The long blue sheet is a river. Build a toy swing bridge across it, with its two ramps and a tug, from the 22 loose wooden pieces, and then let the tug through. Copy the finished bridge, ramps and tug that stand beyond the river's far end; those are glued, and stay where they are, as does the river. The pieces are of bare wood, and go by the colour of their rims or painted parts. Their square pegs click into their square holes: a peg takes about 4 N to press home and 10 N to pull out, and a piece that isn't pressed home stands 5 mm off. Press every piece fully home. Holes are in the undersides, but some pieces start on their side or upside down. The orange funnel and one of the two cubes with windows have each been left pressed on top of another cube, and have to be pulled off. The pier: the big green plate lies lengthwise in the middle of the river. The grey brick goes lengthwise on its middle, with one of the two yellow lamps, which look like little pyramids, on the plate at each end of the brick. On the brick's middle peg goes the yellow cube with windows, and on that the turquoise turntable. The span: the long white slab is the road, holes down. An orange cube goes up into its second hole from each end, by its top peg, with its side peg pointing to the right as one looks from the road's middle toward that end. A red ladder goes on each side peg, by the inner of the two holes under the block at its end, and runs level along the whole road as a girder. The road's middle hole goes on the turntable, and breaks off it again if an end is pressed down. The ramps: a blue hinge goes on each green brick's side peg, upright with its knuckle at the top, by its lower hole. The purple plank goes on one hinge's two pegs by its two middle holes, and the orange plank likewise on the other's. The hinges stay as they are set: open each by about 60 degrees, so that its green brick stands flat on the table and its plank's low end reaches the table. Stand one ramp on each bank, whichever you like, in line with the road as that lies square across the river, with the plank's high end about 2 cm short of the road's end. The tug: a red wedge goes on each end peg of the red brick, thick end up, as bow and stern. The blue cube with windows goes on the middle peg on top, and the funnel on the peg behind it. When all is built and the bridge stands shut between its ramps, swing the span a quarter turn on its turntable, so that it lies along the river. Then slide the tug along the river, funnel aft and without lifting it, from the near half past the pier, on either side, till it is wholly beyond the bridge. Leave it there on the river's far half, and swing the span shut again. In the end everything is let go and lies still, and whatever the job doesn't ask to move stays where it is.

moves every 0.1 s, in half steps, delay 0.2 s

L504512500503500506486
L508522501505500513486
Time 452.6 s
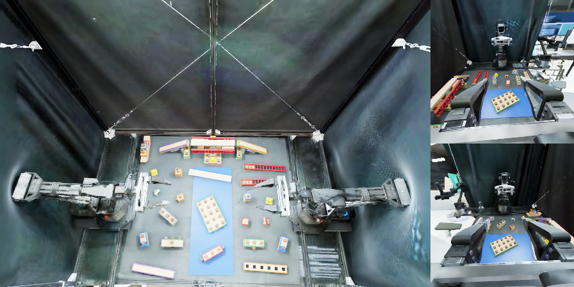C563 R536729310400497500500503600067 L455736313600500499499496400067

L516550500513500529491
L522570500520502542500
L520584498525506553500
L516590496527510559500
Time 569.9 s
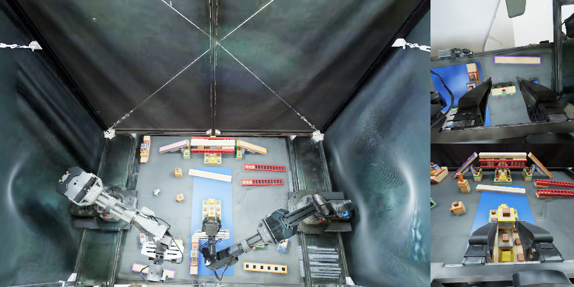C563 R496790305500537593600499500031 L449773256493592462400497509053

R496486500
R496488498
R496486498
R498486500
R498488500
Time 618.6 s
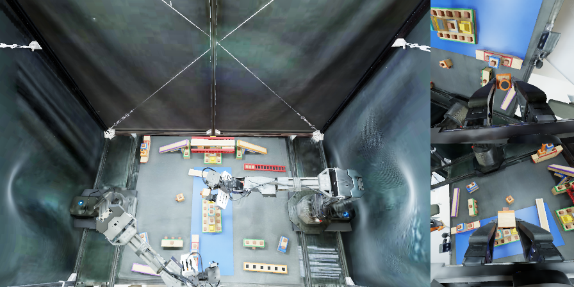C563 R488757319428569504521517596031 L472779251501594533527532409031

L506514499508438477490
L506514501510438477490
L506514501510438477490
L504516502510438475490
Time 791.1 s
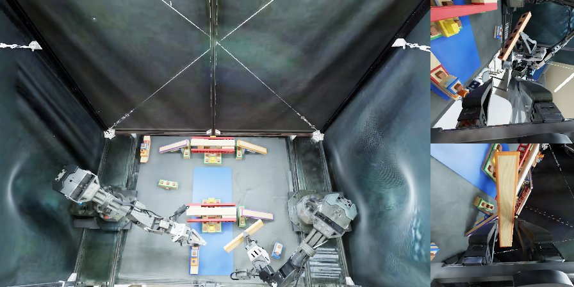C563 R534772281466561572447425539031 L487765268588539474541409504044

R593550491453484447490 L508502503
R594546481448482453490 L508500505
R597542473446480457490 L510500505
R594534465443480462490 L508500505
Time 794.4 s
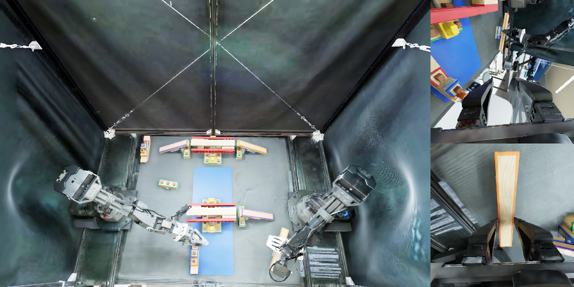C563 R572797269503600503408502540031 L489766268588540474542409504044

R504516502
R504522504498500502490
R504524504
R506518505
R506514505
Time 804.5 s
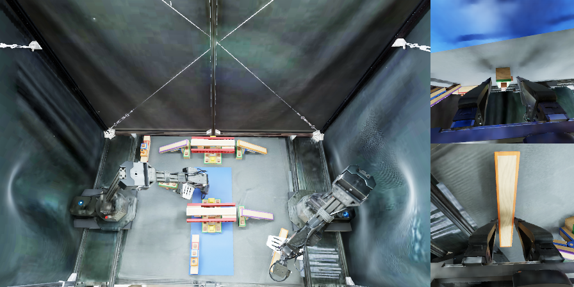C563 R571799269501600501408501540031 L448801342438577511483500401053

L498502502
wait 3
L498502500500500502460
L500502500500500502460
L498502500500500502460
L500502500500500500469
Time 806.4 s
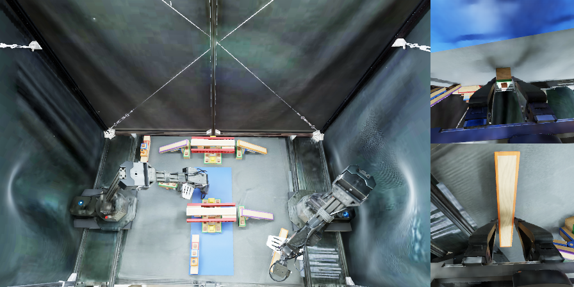C563 R571799269501600501408501540031 L448801342437577511483500401031

L512390503501502492490
L510382481488500481490
L506390456477498470490
L509428431466494457490
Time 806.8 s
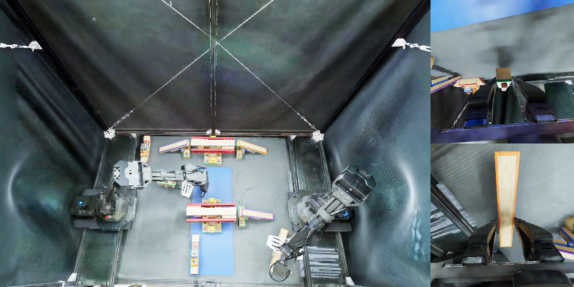C563 R571799269501600501408501540031 L448788342439578510484499401031

L504462416459492450490
L509482406457488446490
L515484405457484444490
L521478406459482444490
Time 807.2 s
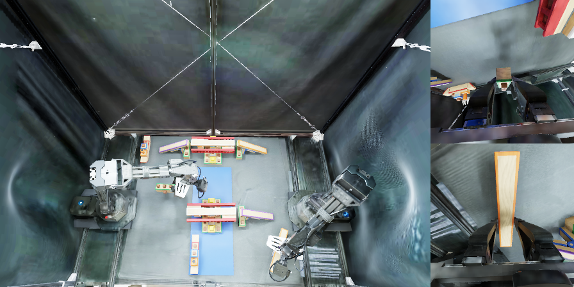C563 R571799269501600501408501540031 L448779329462592488487482403031

L529474406461480444490
L536466413463476442490
L542462420465474442490
L549452430467470443490
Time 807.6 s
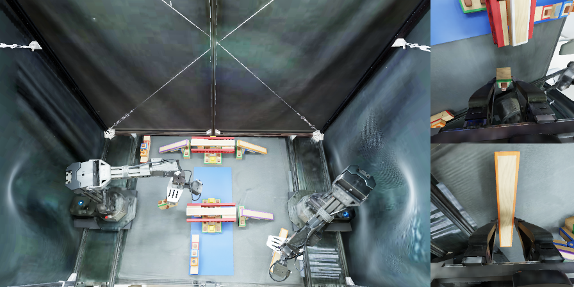C563 R571799269501600501408501540031 L452776313496593464491464407031

L554446441469466443490
L558436455471462445490
L564430466473460447490
L566426482473456451490
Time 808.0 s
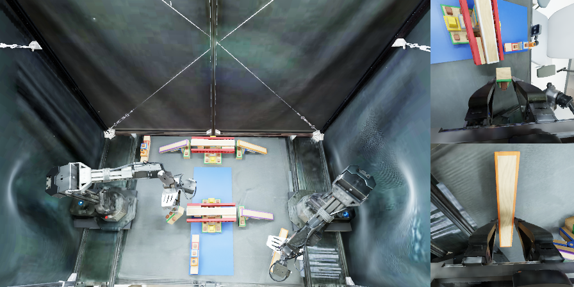C563 R571799269501600501408501540031 L460768302534580452495450413031

L567424492472454453490
L568422504474452457490
L571420517474448459490
L576420527473446463490
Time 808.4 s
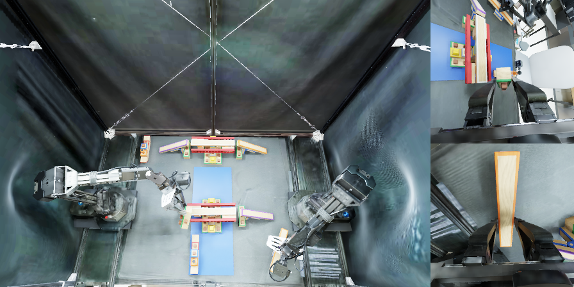C563 R571799269501600501408501540031 L471755301568559456504437422031

L581424536473446469490
R496480496498500502490 L582432544470444475490
R493460493496500504490 L584434548468444479490
R476426504491508509490 L577446554467442487490
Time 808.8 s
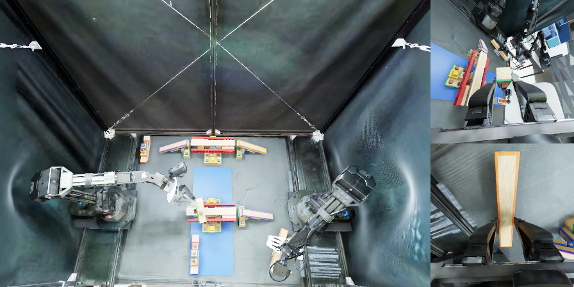C563 R571799269501600501408501540031 L483743307589538476516423438031

R460402516487518515490 L569458555467442491490
R440392544482530522490 L553480551466442499490
R426390563481538528490 L544496548466444503490
R419392575483538531490 L530526543465444509490
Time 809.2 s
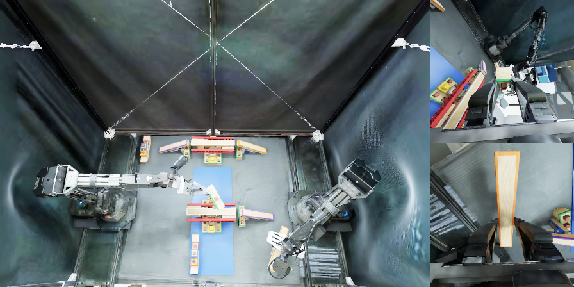C563 R566784272494600495412497548031 L495737318595531503530412463031

R420396579487534529490 L522550540467444513490
R418396577491524527490 L516564526477460510490
R416396576496518526490 L511570513487474505490
R413400574502510522490 L508562497498492504490
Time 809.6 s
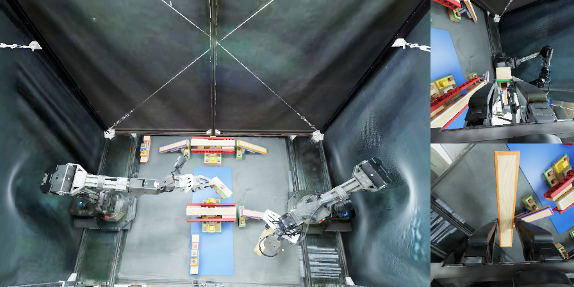C563 R553767286476596490425488566031 L498744325587541527543410497031

R408402576504506520490 L505558490506502505490
R404412575508498517490 L503542486506508505490
R398418579511494513490 L503532486506508505490
R402424583513490511490 L503518490506506503490
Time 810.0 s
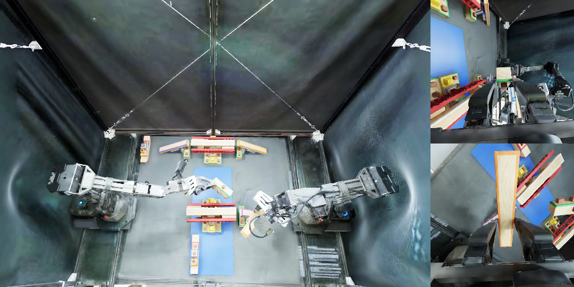C563 R538750300464593494429477567031 L498753326586542529543410503031

R403424589513490511490 L505512492506504503490
R416442584511492511490 L505508492506504503490
R426458577511494509490 L505506492
R445494547507496507490 L505504494
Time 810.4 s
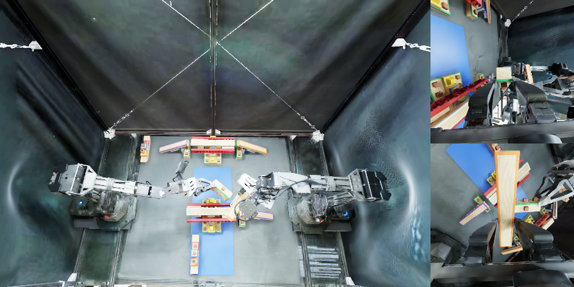C563 R522740315460592499426468559031 L498755325586542528543410502031

R456520524504498504490 L505506492
R467524507 L502506496
R478522502 L502500496
R490512499
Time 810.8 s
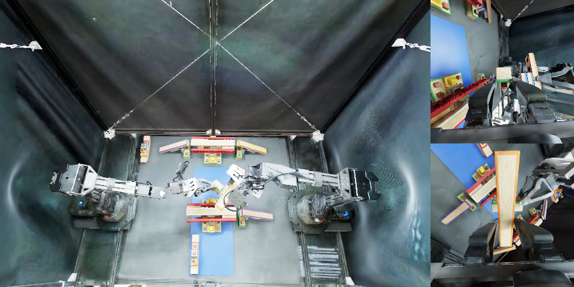C563 R514742321458591502426465557031 L498756325586543528544410501031

R496508500
hold
hold
hold
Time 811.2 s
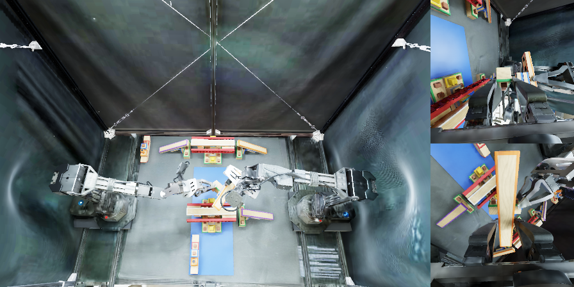C563 R512743321458591502426464557031 L498756325586543528544410500031

hold
hold
R500496498
R502496498
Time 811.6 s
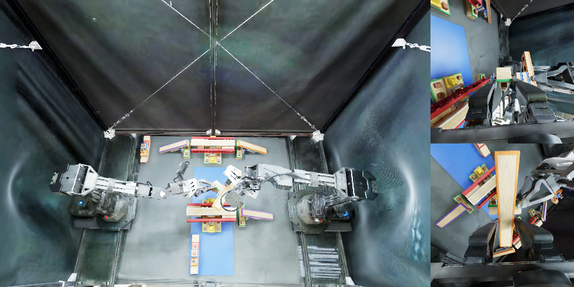C563 R512743321458591502426464557031 L498756325586542528544410500031

R500496500
R500498504502498502490
R500500504
R497504506500500500490
R497510506
R498512504500502496490
R496516504
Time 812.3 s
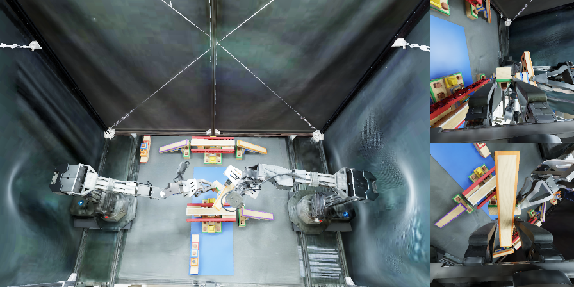C563 R512744321457590501425464556031 L498756325586542528544410500031

R497516506501502494490
R498514504
R498514504
R498514502
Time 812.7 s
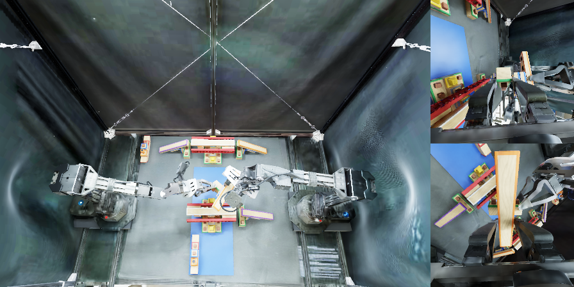C563 R512745322458591502425465556031 L498756325586543528545410499031

R498512502498502496490
R496518500 L504488498
R494524499496500500490 L506480503500498496490
R494526499 L508474501
R494528499498500502490 L510468503501498492490
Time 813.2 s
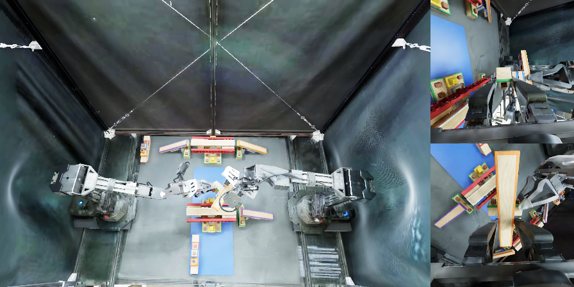C563 R511747322459591501425465556031 L498756324586543528545411499031

R498524500 L510466503501498492490
R498518500 L510470503501500492490
R498510498 L506480503499500494490
R500502500498500500490 L504490500498500496490
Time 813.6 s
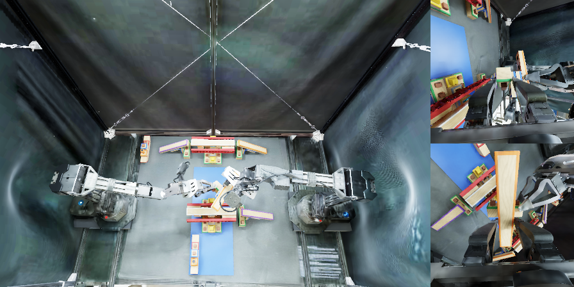C563 R511748322456590501426463556031 L498756324586543528545411499031

R500498502 L500498502
R500494504 L498502502500500500490
R498496504 L498504502
R498498504 L498504502
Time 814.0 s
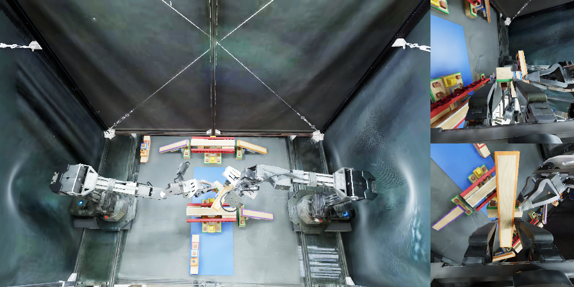C563 R511747321456590500425463556031 L499755324586542528544410499031

R498496504
R498496504 L498502504
R498496504
R498496504
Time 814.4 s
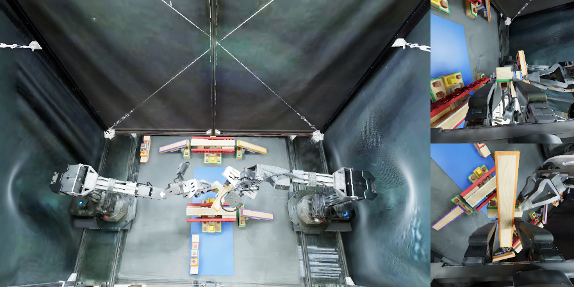C563 R511747321456590500425464556031 L499756324586543528544410500031

R498496504 L498504502
R498496504 L500502502
R499498506
R500496502
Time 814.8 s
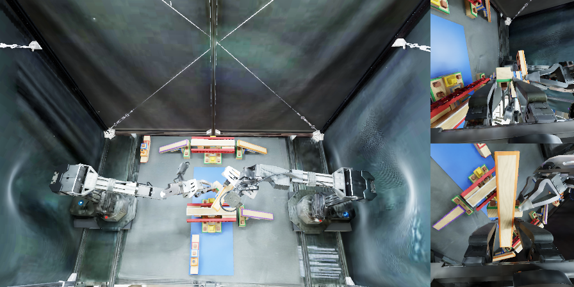C563 R511747322457590500425464556031 L499756324586543528545410500031

R500496504
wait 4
R496496498506504499490
R494494497511506495490
R495492493517508488490 L498502496
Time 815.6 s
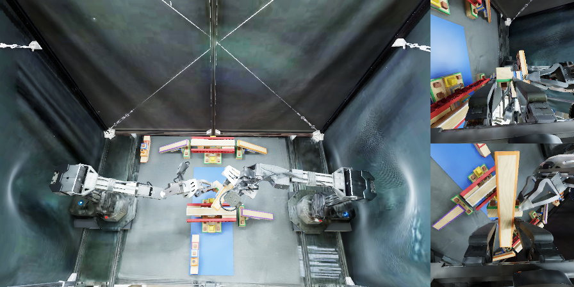C563 R511747322457590501426464556031 L499756325586543528545410500031

R497492492522510484490 L501500494
R497488490526512482490 L498502496
R497488490528512483490 L500502496
R497490490528512481490 L500502496
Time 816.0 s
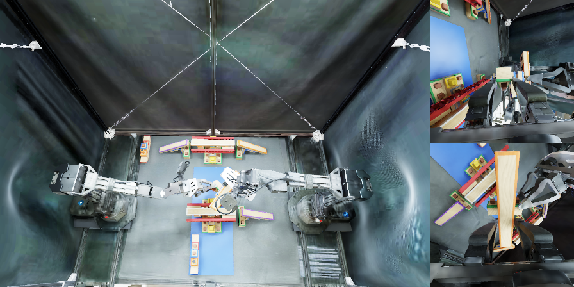C563 R511746322466593514426465558031 L499756325586543529545411499031

R497488490528512481490
R495488489530510481490
R495488489530512481490
R497490490530512481490
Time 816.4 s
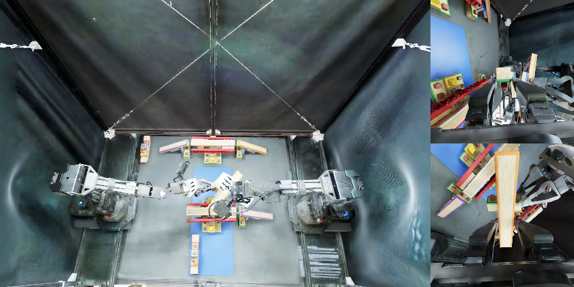C563 R511744321480593531427465558031 L499756325586543528545411499031

R497488490530510483490
R497488490530510483490
R497490488530512481490
R497488488530512481490
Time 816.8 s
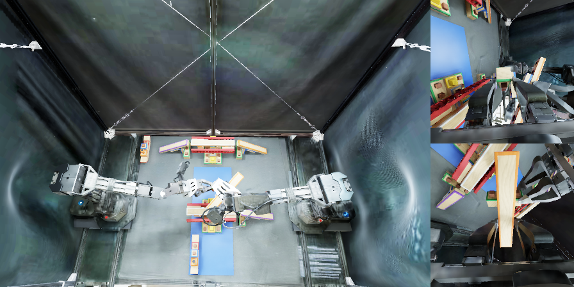C563 R511743319496588548427464558031 L498756325586543528545411499031

R499488490530512481490
R499490490528510483490
R499490490528510483490
R499492492521508488490
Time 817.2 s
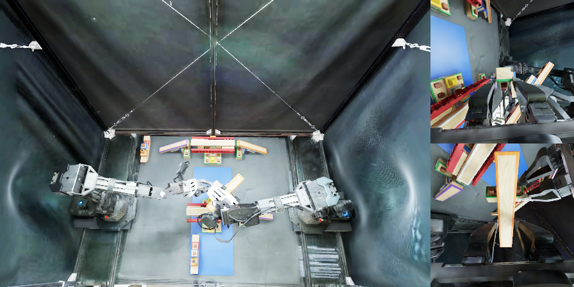C563 R510742318508580559427464558031 L498756325586543528545411499031

R501492492517506492490
R501494494510502497490
R500496496506500499490
R500496498
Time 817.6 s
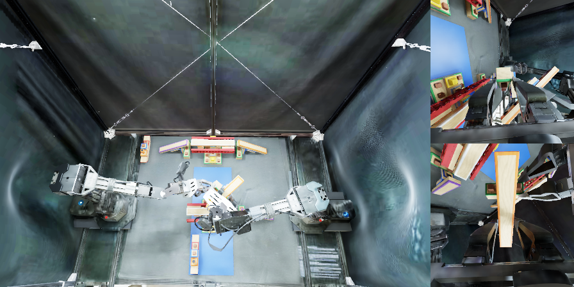C563 R510741317516574565427464558031 L498756325586543528545411499031

R500496498
R500496498
R500496498
hold
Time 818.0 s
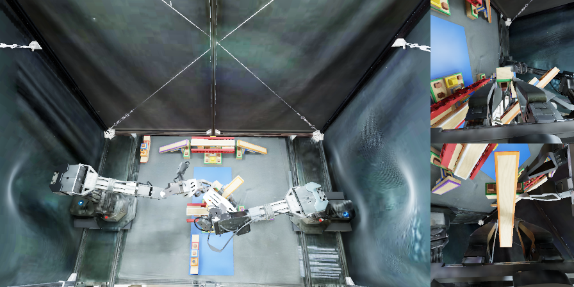C563 R510741317516574566427464558031 L498756325586543528545411499031

hold
hold
R500498500502500500516
R502498500500500500516
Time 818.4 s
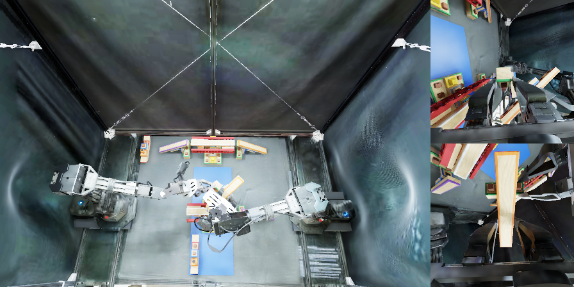C563 R510741317516573566427463558031 L498756325586543528545411499031

R502500500500500500513
R502502496
L500496500
hold
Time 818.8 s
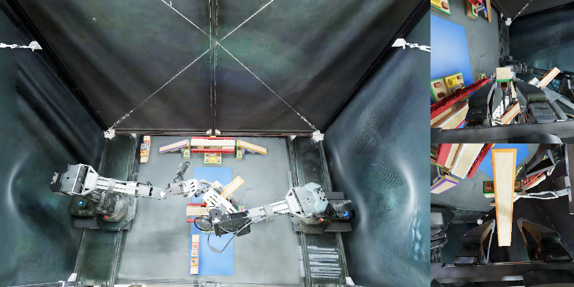C563 R510740317516572568427462557045 L499756325586543528545411499031

hold
hold
hold
L500496502
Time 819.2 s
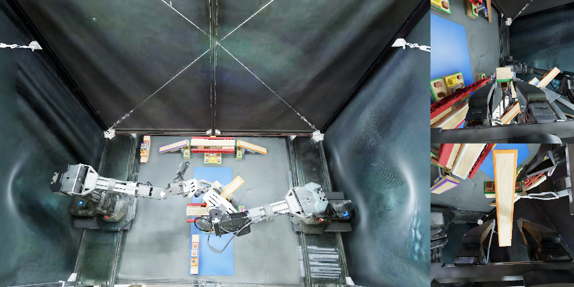C563 R510741317516573567427463557045 L499756324586543528545411500031

hold
R497492488 L498498504
R496480480498500500500 L497498506502502500490
R499474472492500499500 L492504523510510505490
